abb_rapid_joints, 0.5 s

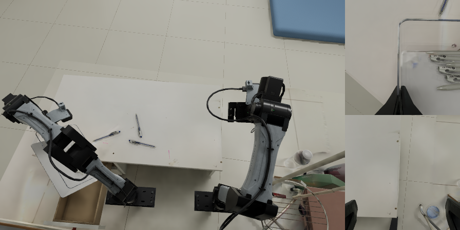R joints -12 77 98 -83 -6 -12, 278 -229 577, 48 1 -88, 4 -100 1, 98. L joints 58 116 110 -80 6 105, 225 525 420, 13 1 -99, -72 -69 -9, 2. Camera -104 16 1258, 46 2 -89, 6 -100 1
T_ROB_R: MoveAbsJ [-11.7,76.8,98.3,-83.4,-6.1,-12.2], vmax, fine, tool0;
T_ROB_R: g_MoveTo 98.2;
T_ROB_L: MoveAbsJ [58.2,116.2,110.2,-80.1,6.0,104.6], vmax, fine, tool0;
T_ROB_L: g_MoveTo 2.4;

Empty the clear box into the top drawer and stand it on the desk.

T_ROB_L: MoveAbsJ [63.3,111.8,105.6,-74.2,-6.4,107.8], vmax, fine, tool0;
T_ROB_L: g_MoveTo 0.0;
